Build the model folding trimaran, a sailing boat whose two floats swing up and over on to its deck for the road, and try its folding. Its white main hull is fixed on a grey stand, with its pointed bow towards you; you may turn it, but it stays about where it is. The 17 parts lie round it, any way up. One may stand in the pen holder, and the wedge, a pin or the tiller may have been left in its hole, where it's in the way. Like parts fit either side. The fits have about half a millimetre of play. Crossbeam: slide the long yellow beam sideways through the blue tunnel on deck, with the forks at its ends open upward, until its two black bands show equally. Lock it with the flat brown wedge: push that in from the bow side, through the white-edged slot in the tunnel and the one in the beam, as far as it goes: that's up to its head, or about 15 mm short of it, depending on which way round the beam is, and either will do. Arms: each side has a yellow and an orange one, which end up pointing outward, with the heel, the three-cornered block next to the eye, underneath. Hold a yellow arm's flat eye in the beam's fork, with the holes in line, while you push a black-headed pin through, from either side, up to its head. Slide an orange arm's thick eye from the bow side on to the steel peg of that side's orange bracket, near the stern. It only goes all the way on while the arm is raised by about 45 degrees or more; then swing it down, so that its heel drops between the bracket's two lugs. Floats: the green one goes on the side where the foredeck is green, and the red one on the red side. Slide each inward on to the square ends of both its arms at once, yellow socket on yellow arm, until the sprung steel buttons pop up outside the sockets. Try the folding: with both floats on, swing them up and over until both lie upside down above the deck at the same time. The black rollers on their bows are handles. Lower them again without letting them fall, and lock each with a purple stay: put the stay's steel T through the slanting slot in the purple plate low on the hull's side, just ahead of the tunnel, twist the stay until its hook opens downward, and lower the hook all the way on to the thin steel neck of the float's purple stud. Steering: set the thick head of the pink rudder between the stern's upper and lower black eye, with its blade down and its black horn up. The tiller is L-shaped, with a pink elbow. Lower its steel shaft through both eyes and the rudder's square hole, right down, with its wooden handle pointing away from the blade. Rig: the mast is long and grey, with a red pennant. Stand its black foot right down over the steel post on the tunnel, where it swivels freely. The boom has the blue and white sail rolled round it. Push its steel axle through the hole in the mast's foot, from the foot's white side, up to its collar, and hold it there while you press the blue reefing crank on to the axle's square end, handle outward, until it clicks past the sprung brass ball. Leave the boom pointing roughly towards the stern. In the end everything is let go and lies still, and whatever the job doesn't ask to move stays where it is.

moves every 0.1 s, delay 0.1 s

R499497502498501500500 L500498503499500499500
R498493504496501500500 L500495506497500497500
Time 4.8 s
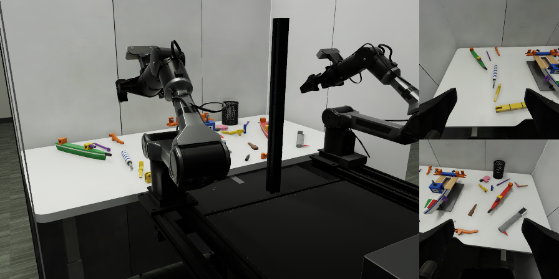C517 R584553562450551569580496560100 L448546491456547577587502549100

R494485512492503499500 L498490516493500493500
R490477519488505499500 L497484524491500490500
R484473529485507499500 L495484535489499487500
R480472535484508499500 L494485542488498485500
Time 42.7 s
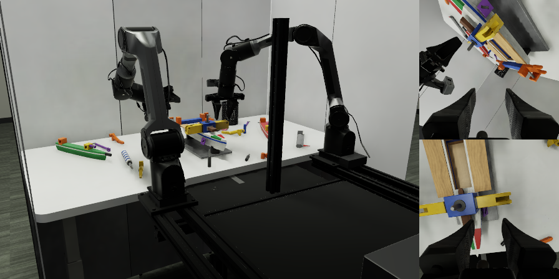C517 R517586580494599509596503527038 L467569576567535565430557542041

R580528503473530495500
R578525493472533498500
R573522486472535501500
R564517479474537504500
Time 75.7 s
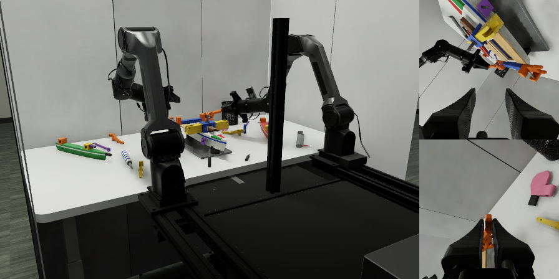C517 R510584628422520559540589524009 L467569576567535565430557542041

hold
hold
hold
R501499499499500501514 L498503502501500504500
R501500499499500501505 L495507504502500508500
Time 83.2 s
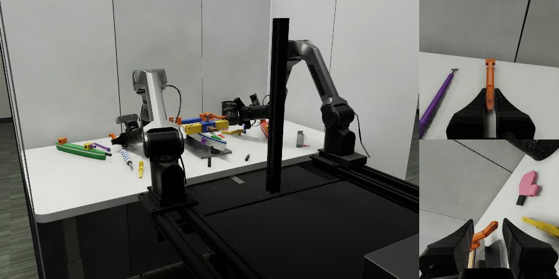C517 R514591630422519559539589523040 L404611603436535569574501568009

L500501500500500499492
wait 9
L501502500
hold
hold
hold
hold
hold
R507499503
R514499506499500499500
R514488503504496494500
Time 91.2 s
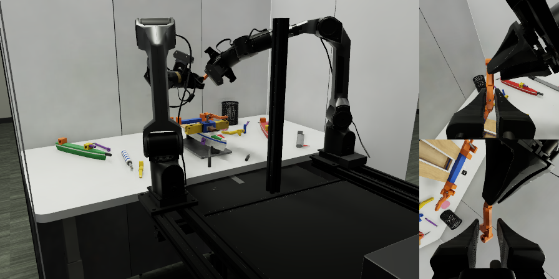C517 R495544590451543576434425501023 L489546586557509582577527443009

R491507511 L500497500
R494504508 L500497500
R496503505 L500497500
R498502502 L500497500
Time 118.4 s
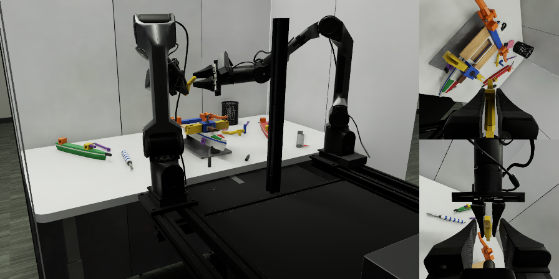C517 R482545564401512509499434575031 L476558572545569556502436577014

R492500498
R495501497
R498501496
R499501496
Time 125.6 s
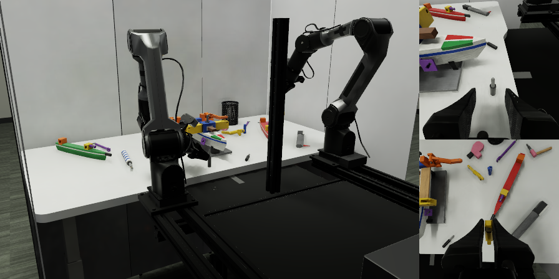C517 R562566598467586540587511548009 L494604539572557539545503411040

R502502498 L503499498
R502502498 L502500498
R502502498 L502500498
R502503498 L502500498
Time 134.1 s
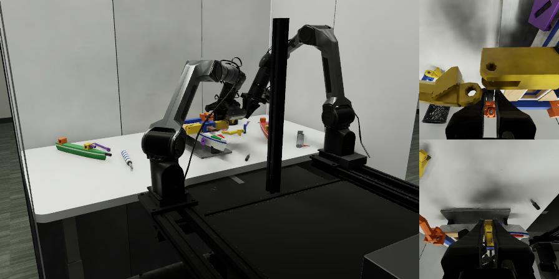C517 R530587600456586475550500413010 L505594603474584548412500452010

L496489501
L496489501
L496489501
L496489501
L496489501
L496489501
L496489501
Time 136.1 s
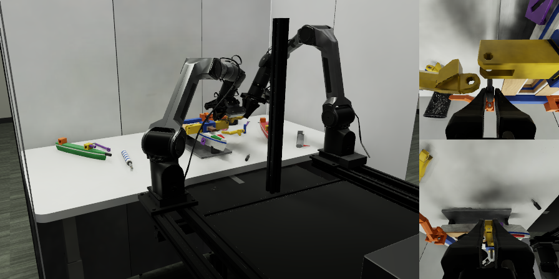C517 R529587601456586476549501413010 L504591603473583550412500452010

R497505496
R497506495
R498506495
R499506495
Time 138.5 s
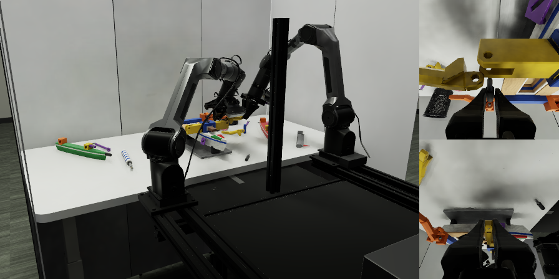C517 R529588600454586479547503412010 L504591603473583550412500452010

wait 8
R501501498
R501501498
R501501497
R501502496
R501502495
R502502494
R502502494
R502502493
R503502492
R503502492
R503502492
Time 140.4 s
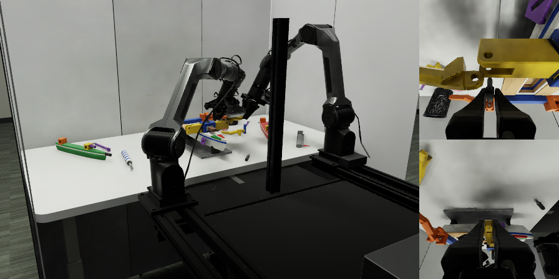C517 R529588600454586479546503411010 L504591603473583550412500452010

R503502492
R503502491
R503503491
R502502491
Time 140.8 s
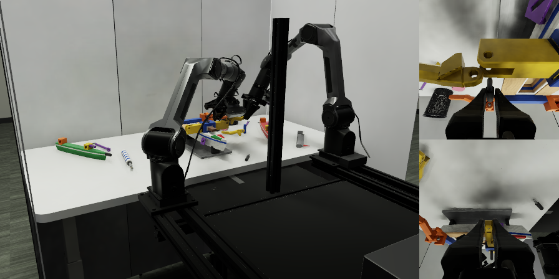C517 R530588599454586479546503411010 L504591603473583550412500452010

R502502492
R501502493
R501502494
R500502495
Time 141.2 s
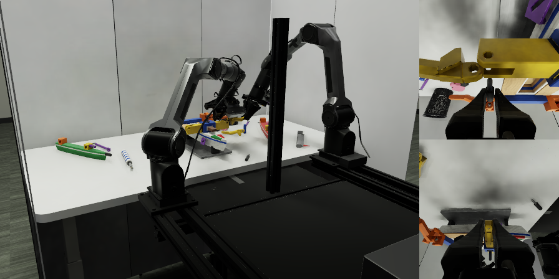C517 R530588598454586479546503411010 L504591603473583550412500452010

R500500500500500500491
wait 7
R499501500500500500507
R498502500500499500500
R496503499499498500500
R494504499499497500500
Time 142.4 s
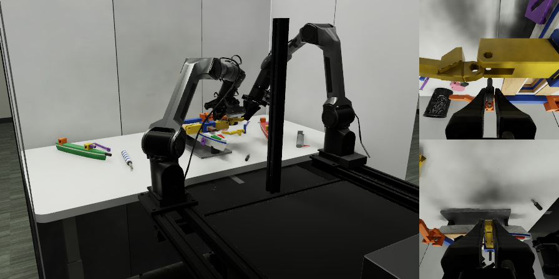C517 R530589598455586478547502412010 L504591603473583550412500452010

R494503499
R494502499500497500500
R494502500499497500500
R495501500
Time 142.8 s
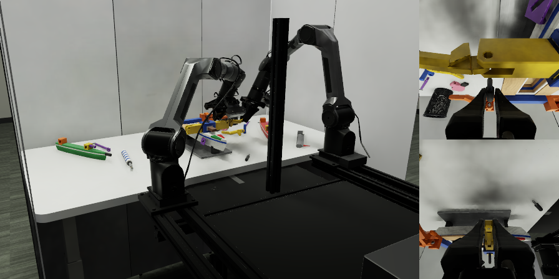C517 R528591598455586476548501413010 L504591603473583550412500452010

R497500500
R498499499
hold
hold
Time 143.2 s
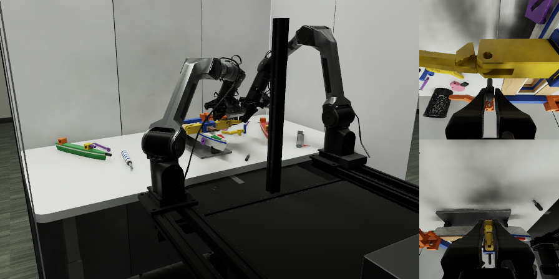C517 R528591598456586475549500413010 L504591603473583550412500452010

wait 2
R499499500501499500490
hold
R499499501
R499499501502499500491
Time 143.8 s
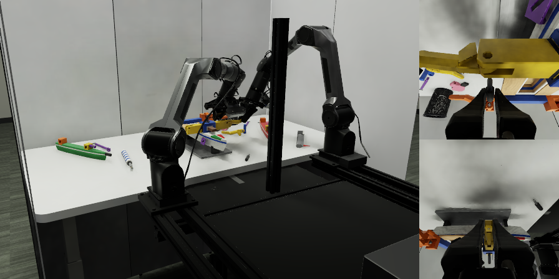C517 R527591597456586475550501413010 L504591603473583550412500452010

hold
hold
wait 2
R500500501
R500500501
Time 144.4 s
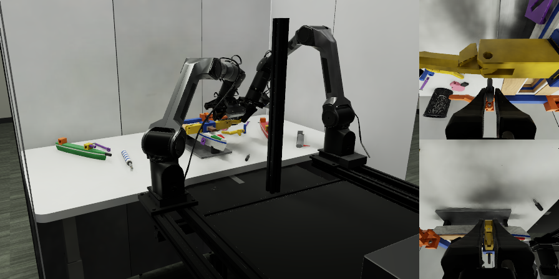C517 R527591597456586475551501414010 L504591603473583550412500452010

R501500501
R501500501
hold
hold
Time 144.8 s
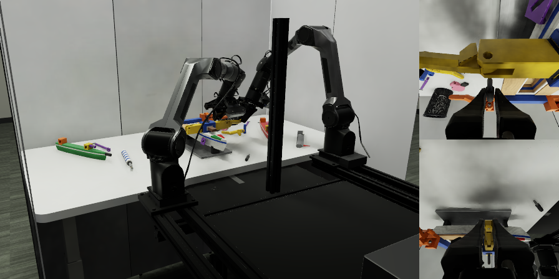C517 R527591598456586476551502414010 L504591603473583550412500452010

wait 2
L501501500
L501501500501500499490
L502502498
L503502497
L504500499
L506499499
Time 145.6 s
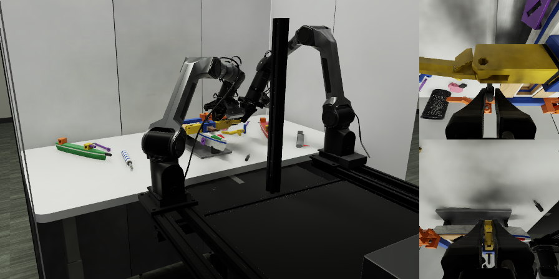C517 R527591598456586476551502414010 L503592602472583549413500451010

L506499500
L506499501
L506498501
L505499501
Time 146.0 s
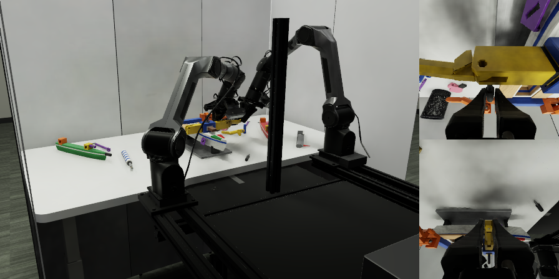C517 R527591598456586476551502414010 L504592602473583549413501451010

L506499501
L506499501
L506499501
L505498502
L505498502
L505499501
L505499502
L505499502
L505498502
L505498502
L505498502
L505498502
L505498502
L505498501
L504499501
L503499501
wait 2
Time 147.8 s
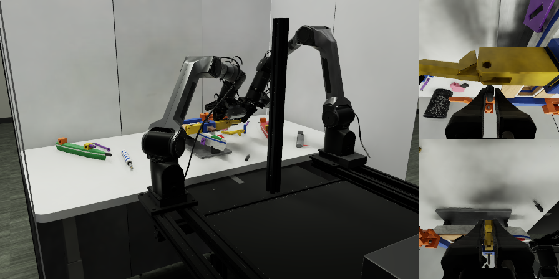C517 R527591598456586476551502414010 L505592602474582550413501452010

hold
L501499501501500499490
L501499502
L501499502
hold
hold
hold
hold
hold
L500501500
L500501500
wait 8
L501501500
L500502500
L501502499
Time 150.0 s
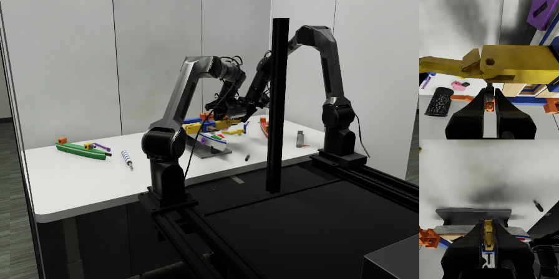C517 R527591598456586476551502414010 L505591603474582551413503452010

L502502497
L503503495
L504503493
L504502491
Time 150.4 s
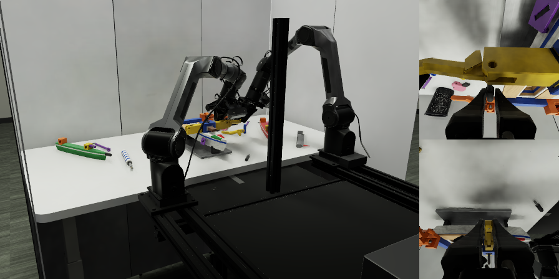C517 R527591598456586476551502414010 L506592602474582551413503451010

L504500491
L505500490
L507501489
L507501489
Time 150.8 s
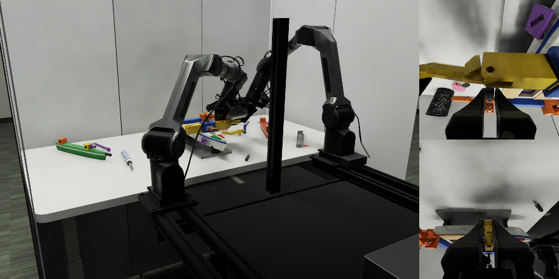C517 R527591598456586476551502414010 L506592600474582551413503451010

L506501489
L507501489
L508502487
L508502488
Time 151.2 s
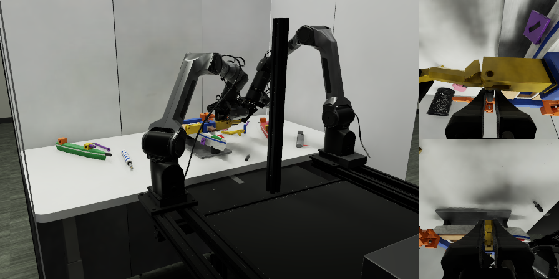C517 R527591598456587476551502414010 L507592599474581552413504451010

L507501491
L504501494
L504501494
L504501494
L504501494
L504501494
L504501494
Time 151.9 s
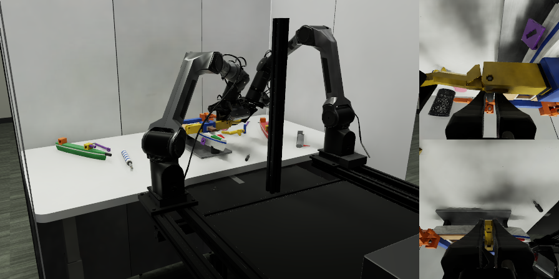C517 R527591598456587476551502414010 L508592597474582552413503451010

L504501496
L503501498
L502501499
hold
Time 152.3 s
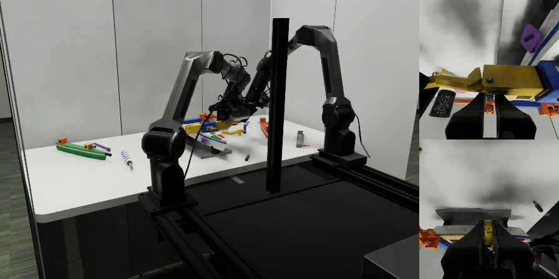C517 R527591598456587476551502414010 L508592596474582551413502452010

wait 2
R499503500498501503507
R499505500496501505500
R499507500494500508500
R499508499493501510500
R499507499494501509500
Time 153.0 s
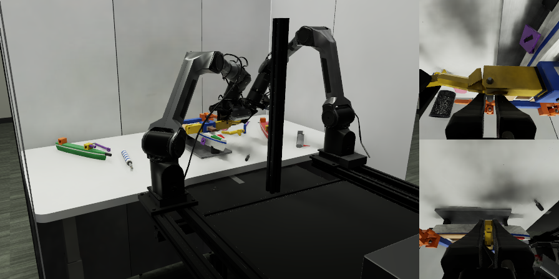C517 R527592598449581471551502414010 L509592596474582551413502452010

R499506499495501508500
R499506499495501508500
R500504499496501505500
R500503500497501503500
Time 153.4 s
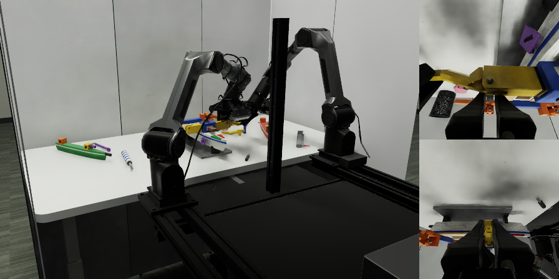C517 R527594597443576469550502414010 L509592596474582551413502452010

hold
hold
hold
hold
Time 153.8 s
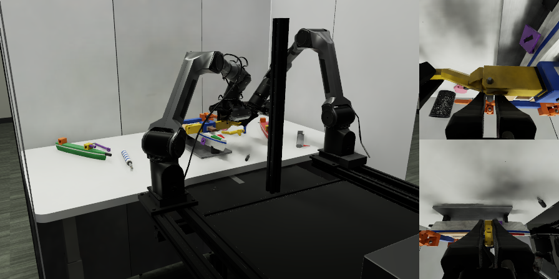C517 R527594597443576468550502414010 L509592596474582551413502452010

hold
hold
hold
hold
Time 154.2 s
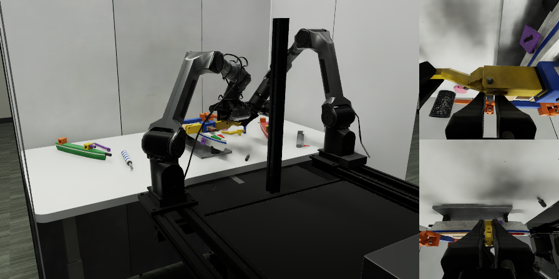C517 R527594597442575468550501413010 L509592596474582551413502452010

R500500500500500500522 L500500500500500500514
R500500500500500500522 L500500500500500500505
R500500500500500500513
L497501500
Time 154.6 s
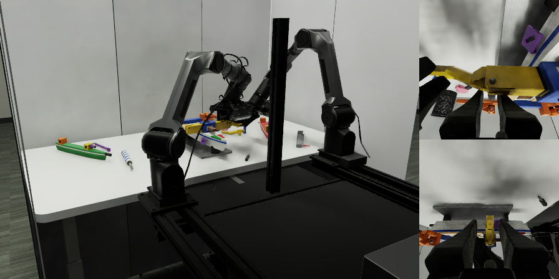C517 R526594597442575468549501413031 L509591596474582552412503452015

L497501500
L497501500
L497501500
R504497501 L497497500
R507494503 L497493499
R514484507 L497489499
R519474509 L497486499
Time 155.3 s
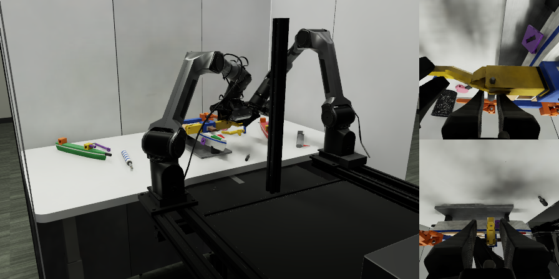C517 R528593598441575468548500412031 L509591596474582551412503452015

R520473515510489500513 L498487500
R519478518518480501513 L498488500
R512491519526471502507 L498490500
R506501518530465502500 L498490500
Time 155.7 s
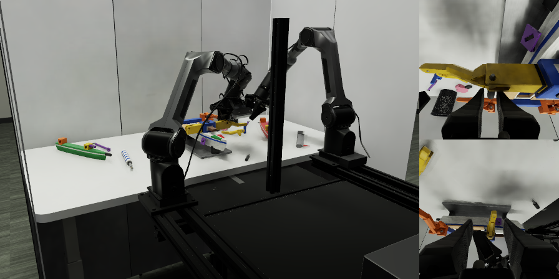C517 R533588604445578470560512421043 L509590596474582551413503452015

R501506518532462502500 L498490500
R498510520532461501500 L498491500
R496511521532461501500 L498491500
R495510522531460500500 L498491500
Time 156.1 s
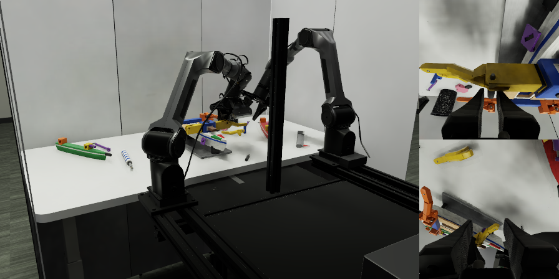C517 R534590610453585476584535458043 L509590596474582551413503452015

R493509523531459500500 L498491500
R492508523530459499500 L498491500
R491506524530459499500 L498492500
R490505525530459499500 L498496500
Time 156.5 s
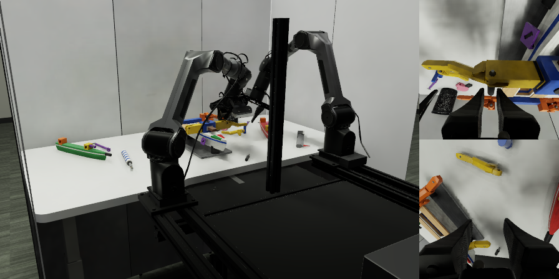C517 R532594616461591484591541509043 L509588597475582552412503452015

R489504525529458498500 L498499500
R489503525529457497500 L498502499
R488502524529457496500 L498502499
R486500524529457495500 L498502499
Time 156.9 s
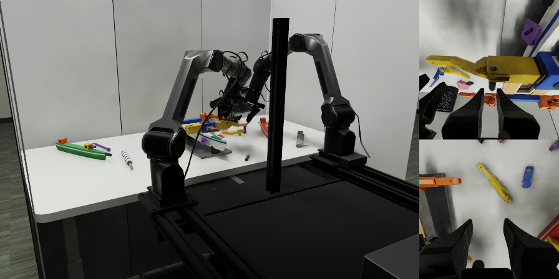C517 R529597624468595495573528563043 L510587597475581552412504452015

R485499524528458495500 L498502499
R484499524526459495500 L498502499
R485506521522466495500 L497503499
R485514518518472496500 L497503498
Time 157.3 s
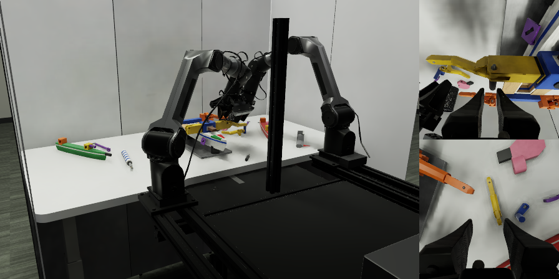C517 R526599629471596504545509589043 L510587597475581552412504452015

R488517513512483497500 L498503499
R490515509508490499500 L498503499
R493506506505495500500 L498503499
R494499505504497500500 L498503499
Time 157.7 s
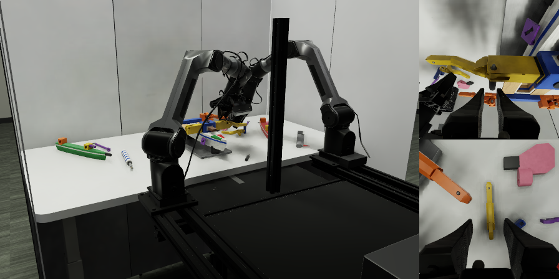C517 R525605632473596507533502594043 L510587597475581552412504452015

R495496503504497500500 L498503499
R495496503503497501500 L498502499
R495496503503498501500 L498502499
R495496503503498500500 L498502499
R496496503503498500500 L499502499
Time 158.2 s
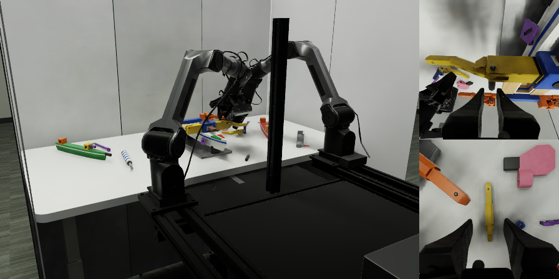C517 R525606632473596508532502595043 L509587597475582552412504452015

R496496503503498500500 L499502499
R495495503503498501500 L499502499
R495495503503498501500 L499502500
R495495503503498500500 L498502500
R496495503503498500500 L499502500
R495495503503498500500 L499502500
R495495503503498501500 L499502500
R495495503503498501500 L499502500
R495495502503498500500 L499502500
R496495503503498500500 L499502500
R496496503503498500500 L499502500
R495495503503498501500 L499502500
R495495503503498501500 L499502500
R495495502503498500500
R496496503503498500500
R496496503503498500500
R495495503503498501500
R495495503503498501500
R495495503503498500500
R496496503503498500500
R496496503503498500500
R495495503503498500500
R494502503503498501500
R493508504503498501500
R492511504503498501500
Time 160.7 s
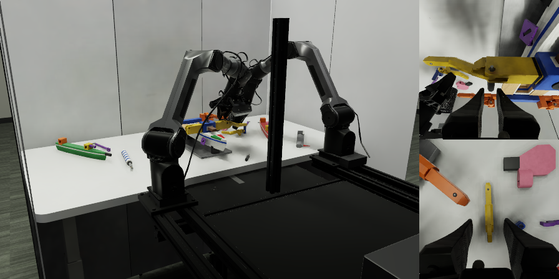C517 R524607632472596508532501595043 L509588596474582552412503452015

R493512503503497500500
R493509502502497500500
R493507502502497500500
R493504502503498501500
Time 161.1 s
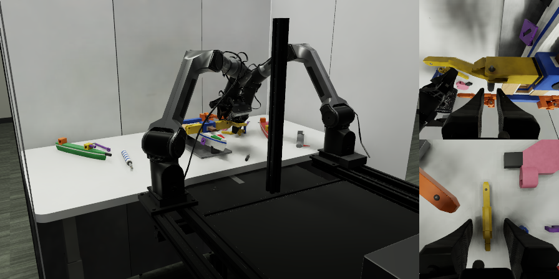C517 R524612632474596508532501595043 L509588596474582552412503452015

R492502503503498501500
R492502503503498501500
R493504501502498501500
R493502502503498501500
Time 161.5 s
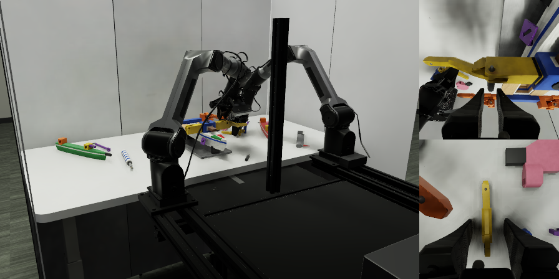C517 R524614633473596508532501595043 L509588596474582552412503452015

R493499502503498501500
R493498501502498501500
R494497501502498501500
R494497501502498501500
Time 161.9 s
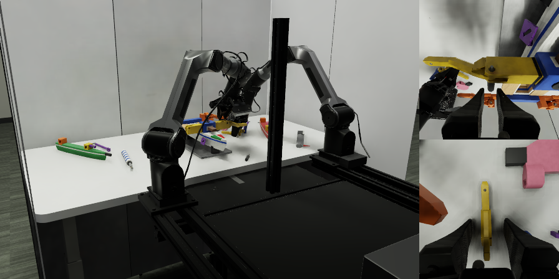C517 R523614633473596509532500595043 L509588596474582552412503452015

R494497501502498501500
R494497501502498501500
R494497500502498501500
R495497501
R496498501
R498498501
R498498501
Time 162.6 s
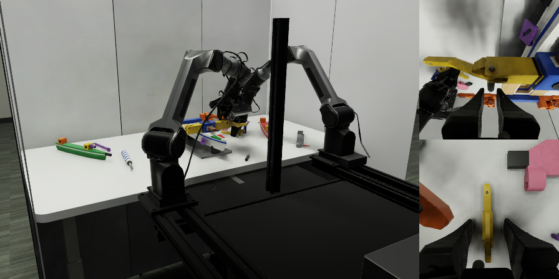C517 R522614633472596509530500595043 L509588596474582552412503452015

R498498501
R498498501
R498498501
R498498501
R498498501
R498498501
R498498501
R498498501
R499498501
R499498501
R499498501
R499498501
R499498501
R499498501
R499498501501499500460
R499499501501500500460
R499499501501500500471
R500499501500500500487
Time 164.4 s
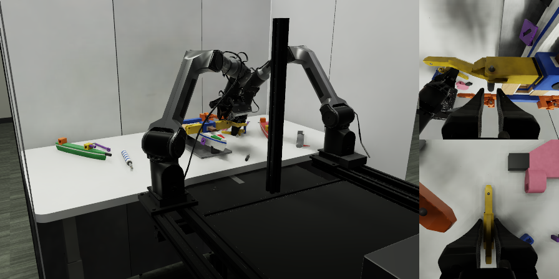C517 R522614633472596510530499595013 L509588596474582552412503452015

R500499501500500500487
R501499501500500500488
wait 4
L498491499
L497483498500499501500
L492475496500489493515
L487466494502479485515
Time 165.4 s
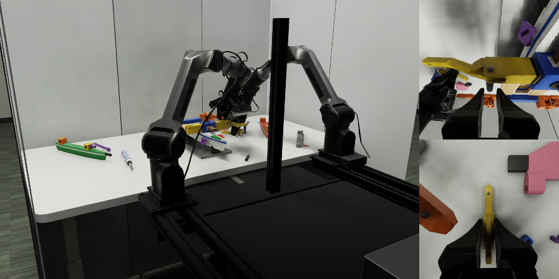C517 R522614633472595510530499595013 L508586596473583550413502450022

L484467493503470476508
L483472493505464472500
L485477493504461471500
L487479492504461470500
